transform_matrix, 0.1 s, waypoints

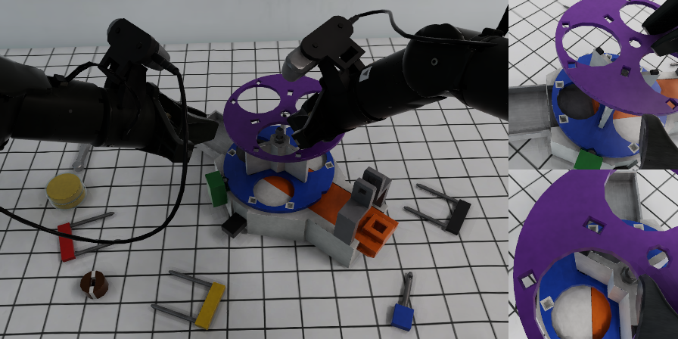R 437 -8 172, 46 53 -71, 75 -66 -1, 23. L 387 111 213, 43 -71 -55, -78 -60 17, 17. Camera 17 48 581, 64 1 -77, -1 -100 -2
right matrix: 0.476 0.751 0.458 0.437 0.530 -0.660 0.533 -0.008 0.702 -0.011 -0.712 0.172; gripper: 0.023
left matrix: 0.449 -0.781 0.433 0.387 -0.357 -0.601 -0.715 0.111 0.819 0.166 -0.549 0.213; gripper: 0.017

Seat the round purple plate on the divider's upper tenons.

right matrix: 0.472 0.749 0.465 0.435 0.527 -0.662 0.533 -0.002 0.707 -0.006 -0.707 0.161; gripper: 0.000
left matrix: 0.443 -0.784 0.434 0.387 -0.363 -0.600 -0.713 0.111 0.819 0.158 -0.551 0.213; gripper: 0.018
